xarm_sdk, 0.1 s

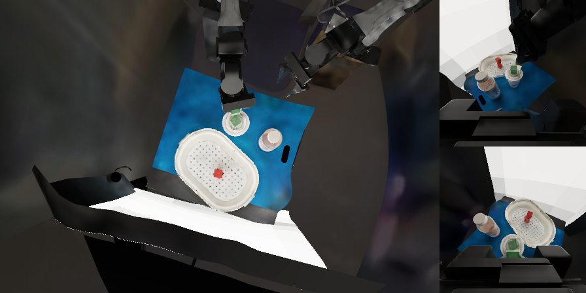R 400 -82 215, 59 36 -73, 52 -86 0, 24. L 285 42 206, 68 -49 -55, -59 -81 -2, 51. Camera 660 -36 1505, -10 -4 -99, -34 94 0
right.set_servo_cartesian([399.6, -81.9, 215.4, -179.9, -43.4, 31.1])
right.set_gripper_position(281)
left.set_servo_cartesian([285.2, 42.2, 205.9, -178.0, -56.3, -38.0])
left.set_gripper_position(580)

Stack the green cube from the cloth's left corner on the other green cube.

right.set_servo_cartesian([402.2, -77.4, 203.5, -179.6, -43.0, 31.3])
right.set_gripper_position(72)
left.set_servo_cartesian([276.6, 46.0, 206.9, -179.9, -56.6, -36.9])
left.set_gripper_position(578)
